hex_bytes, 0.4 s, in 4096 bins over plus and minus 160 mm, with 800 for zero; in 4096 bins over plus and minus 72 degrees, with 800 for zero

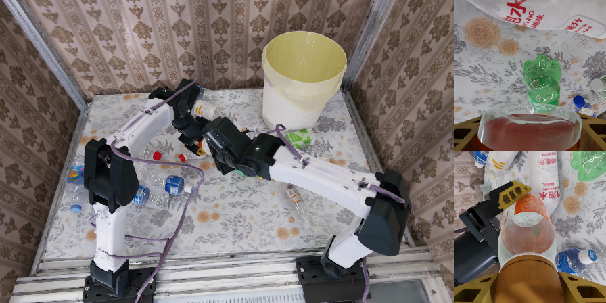R -44 629 417, -36 71 61, 35 71 -61, 40. L -79 726 500, 44 90 2, 61 -32 73, 54. Camera 860, -2 84 54, 100 2 0

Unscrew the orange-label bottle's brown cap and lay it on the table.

7FE7FD8037FE8075F1FFF8008008017FF800800D89
